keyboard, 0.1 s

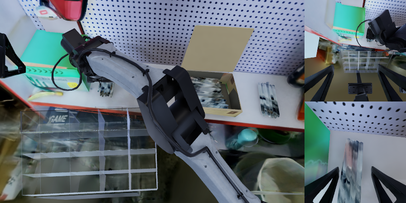R -149 499 414, 3 84 54, 100 -3 0, 76. L -287 239 210, -2 89 45, 100 -1 6, 98. Camera 550, 1 86 52, 100 -2 0

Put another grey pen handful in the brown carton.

R> d1 f3 s1
